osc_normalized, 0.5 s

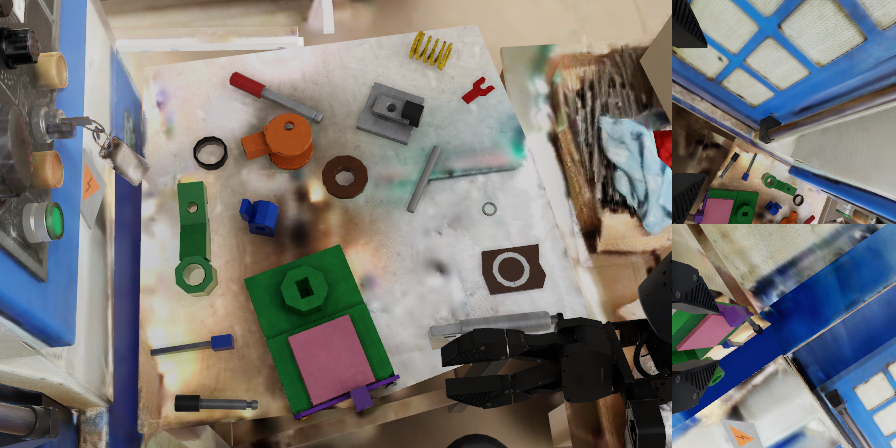R 209 -196 87, 65 73 -18, 52 -27 81, 45. L 265 234 528, 54 -9 -84, -16 -99 0, 108. Camera 169 35 1039, 26 -26 -93, -71 -71 0

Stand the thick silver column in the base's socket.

[-0.110, -0.445, -0.005, 0.277, 0.462, -0.116, 0.11, 0.000, 0.000, 0.000, 0.000, 0.000, 0.000, -1.00]
